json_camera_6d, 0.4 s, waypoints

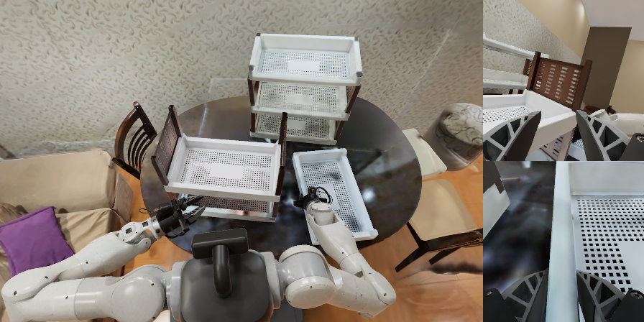R 298 167 1341, -5 -23 97, 100 -9 4, 22. L -138 147 1008, 87 -46 17, 44 57 -70, 37. Camera 1256, -2 -57 -82
{"right": {"position": [0.298, 0.167, 1.341], "rotation": [-0.078, -0.970, -0.229, 0.995, -0.088, 0.035], "gripper": 0.022}, "left": {"position": [-0.138, 0.147, 1.008], "rotation": [-0.226, -0.680, -0.698, 0.438, 0.569, -0.696], "gripper": 0.037}}

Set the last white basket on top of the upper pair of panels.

{"right": {"position": [0.298, 0.152, 1.321], "rotation": [-0.077, -0.968, -0.239, 0.996, -0.087, 0.031], "gripper": 0.000}, "left": {"position": [-0.243, 0.191, 1.006], "rotation": [-0.470, -0.549, -0.691, 0.625, 0.346, -0.700], "gripper": 0.038}}
